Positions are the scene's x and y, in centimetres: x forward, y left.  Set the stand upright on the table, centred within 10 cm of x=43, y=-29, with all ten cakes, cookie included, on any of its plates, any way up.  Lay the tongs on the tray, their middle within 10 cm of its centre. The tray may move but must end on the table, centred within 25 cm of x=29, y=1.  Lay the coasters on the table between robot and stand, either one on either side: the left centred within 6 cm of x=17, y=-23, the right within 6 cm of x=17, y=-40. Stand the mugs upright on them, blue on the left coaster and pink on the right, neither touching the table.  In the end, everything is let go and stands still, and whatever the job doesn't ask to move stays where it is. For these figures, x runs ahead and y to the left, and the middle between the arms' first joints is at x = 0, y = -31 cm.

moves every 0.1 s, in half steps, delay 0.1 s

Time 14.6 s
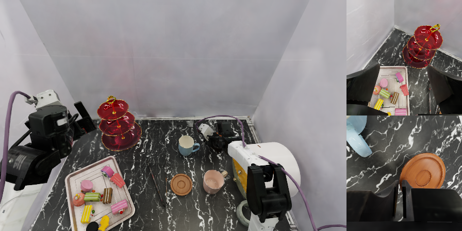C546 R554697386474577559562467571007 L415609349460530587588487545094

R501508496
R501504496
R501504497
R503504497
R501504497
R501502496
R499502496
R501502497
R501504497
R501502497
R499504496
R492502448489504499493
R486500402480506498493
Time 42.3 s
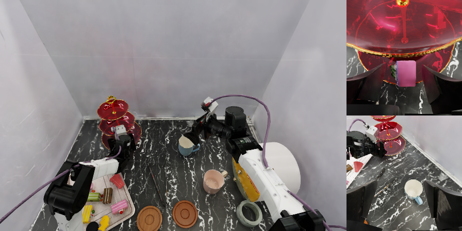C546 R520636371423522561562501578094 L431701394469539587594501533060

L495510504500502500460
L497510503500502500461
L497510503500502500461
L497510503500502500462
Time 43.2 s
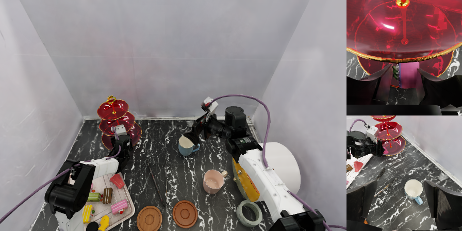C546 R520636371423522561562501578094 L431700395470537588595500532039

L500480492514500506490
L500478494512500505490
L501478496509498503490
L499478498509498501490
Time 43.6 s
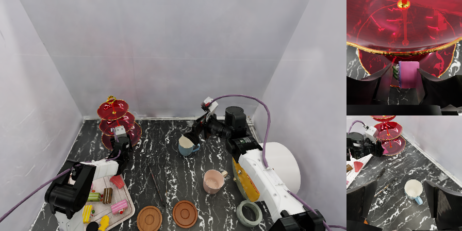C546 R520636371423522561562501578094 L430700394470534589595501531039

L501480496507498502490
L499482496507498502490
L500484494
L498486494
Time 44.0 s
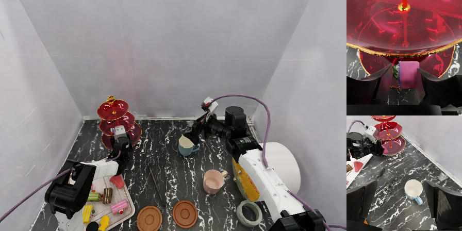C546 R520636371423522561562501578094 L429700394469532590595501532039

L501484497
L503484501
L504488501
L504496501
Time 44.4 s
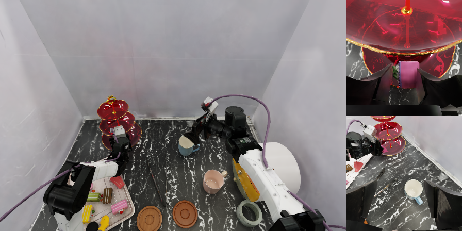C546 R520636371423522561562501578094 L429697394468530590594501533039

L502504499
L502506499
L500506500
L500506500
L500506500
L500506500
L499506498
L500506500
L500506500
L503494516506486500490
L506484532515472502490
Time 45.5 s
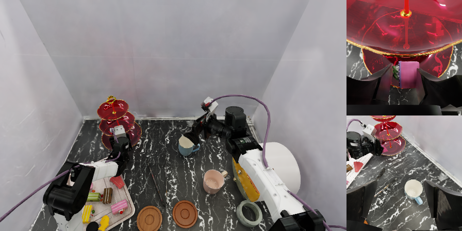C546 R520636371423522561562501578094 L429697394468529590594501533039

L517488541520460504490
L527496546521452506490
L526516536512448511490
L520528529502444514490
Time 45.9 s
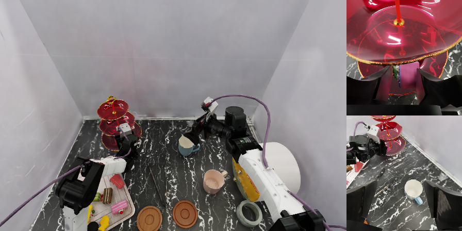C546 R520636371423522561562501578094 L436696400453520586588501548039

L511526528498446513490
L504526526495450512490
L501522523498460507490
L501520523501468504490
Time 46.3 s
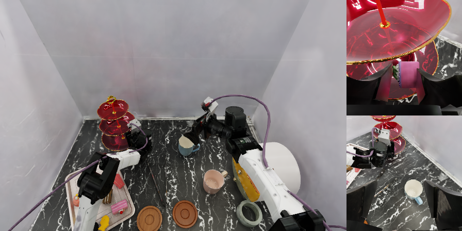C546 R520636371423522561562501578094 L440696408436515575576502565039

L491526519504478501490
L486530521506486498490
L487532504501492502490
L492524494499496503490
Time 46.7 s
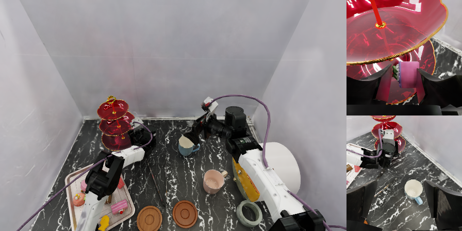C546 R520636371423522561562501578094 L441698410431514571572501569039

L496514493499496503522
L494514494499496503522
L491514492497496503521
L489514493497496503500
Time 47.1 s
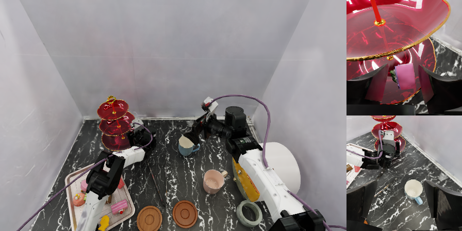C546 R520636371423522561562501578094 L441698410431513571572499570060

L489516493495496504500
L489516493495496504500
L492514494494496502500
L494514495494498502500
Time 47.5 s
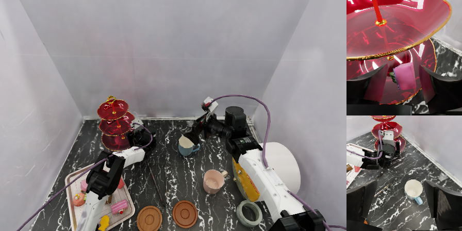C546 R520636371423522561562501578094 L440698410430512571571499570060

L496514495494498502500
L499512496
L499512498
L500510500
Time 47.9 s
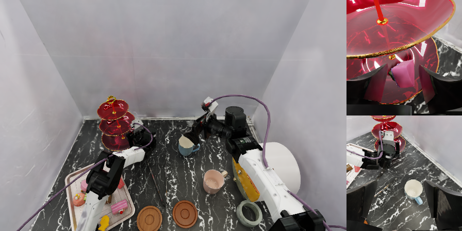C546 R520636371423522561562501578094 L440699409430513570571501571060

L501508502
L501504502
hold
L501496504
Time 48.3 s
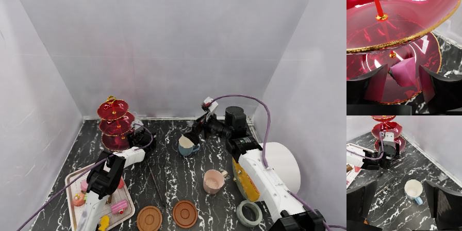C546 R520636371423522561562501578094 L440701409429514570570502571060

L503494503
L503494503
L501494504
L501494504
L501494504
L503494503
L514476491
L523456480
L542442447502506499500
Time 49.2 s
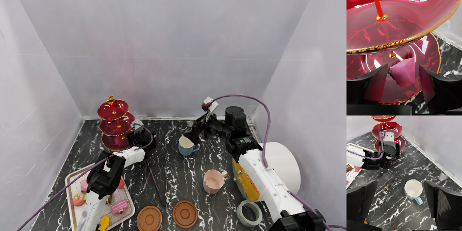C546 R520636371424522561562501578094 L440701409429514569570502571060

L561422420502512499500
L559418379496520495533
L546420358495520489533
L513444347487518485524
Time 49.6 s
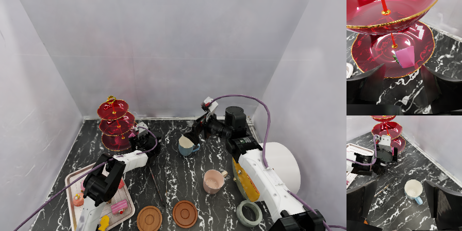C546 R520636371424522561562501578094 L450693394436516575576504564092

L495472349480518481500
L480502343471520482500
L476520336465522482500
L478524329462524480500
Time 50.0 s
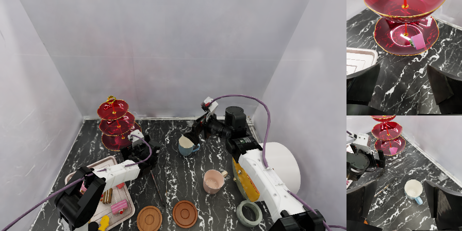C546 R520636371424522561562501578094 L448688372443528578581503558093

L486522326462524478500
L484522327462524478500
L480528328461522481500
L477536331460520485500
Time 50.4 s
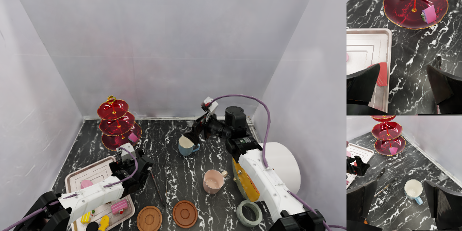C546 R520636371424522561562501578094 L447687349457544579588501547093

L475538334460520487500
L473540339461518489500
L470540342461518489500
L468538357462514493500
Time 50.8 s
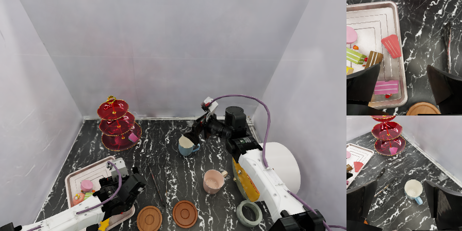C546 R520636371424522561562501578094 L446688327471557577593497537093

L468538370465512496500
L467538395469508501500
L467538414473506502500
L467534441478502505500
